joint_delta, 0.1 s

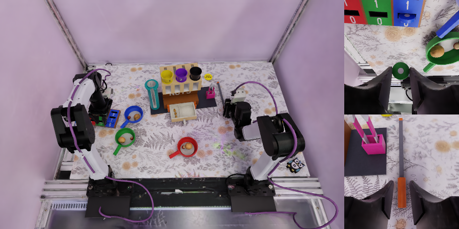R joints 8 97 25 52 2 3, 399 -253 63, 93 10 -35, 9 -100 -3, 29. L joints 8 105 83 -71 -4 15, 288 366 112, -5 5 -100, -12 -99 -4, 29. Camera -180 15 967, 50 2 -86, 0 -100 -2

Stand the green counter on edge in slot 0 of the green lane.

R500500500500500500501 L522576594463508538471
